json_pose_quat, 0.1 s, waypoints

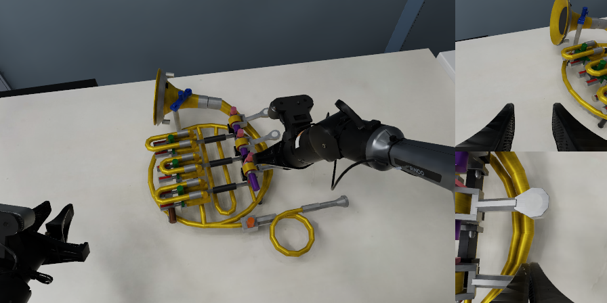R 374 -141 101, 40 15 -90, 9 -99 -12, 0. L 282 261 196, 86 -28 -42, -31 -95 0, 31. Camera -5 37 736, 54 -9 -83, -17 -99 0
{"right": {"position": [0.374, -0.141, 0.101], "rotation": [0.069, -0.975, -0.033, -0.209], "gripper": 0.000}, "left": {"position": [0.282, 0.261, 0.196], "rotation": [0.083, 0.834, -0.133, 0.530], "gripper": 0.031}}

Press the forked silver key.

{"right": {"position": [0.371, -0.142, 0.084], "rotation": [0.066, -0.977, -0.030, -0.202]}, "left": {"position": [0.282, 0.260, 0.195], "rotation": [0.082, 0.835, -0.135, 0.527]}}
